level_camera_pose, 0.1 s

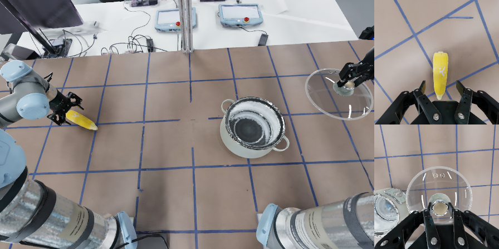R 560 540 401, 0 100 0, 100 0 -3, 46. L -561 712 385, 0 100 -1, 44 1 90, 85. Camera 785, -4 91 42, 100 5 0
R640635350500600500600500497046 L360678346500600499544501590085

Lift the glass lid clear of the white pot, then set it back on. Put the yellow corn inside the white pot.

R640635350500600500600500497006 L360680346
